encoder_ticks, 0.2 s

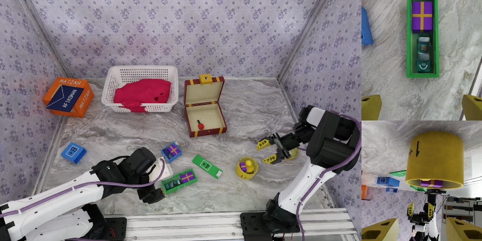R joints -28 111 70 -90 -38 29, 228 -311 104, -16 79 -59, -96 -25 -8, 42. L joints -55 58 34 -36 8 14, 130 95 99, 18 -46 -87, -93 -36 0, 73. Camera -122 35 848, 57 -4 -82, -4 -100 2
1724,3314,2842,1025,1612,2374,42,1425,2712,2433,1635,2138,2204,73

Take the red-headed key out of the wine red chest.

1959,3276,2943,1170,1739,2394,41,1425,2712,2433,1635,2138,2204,73
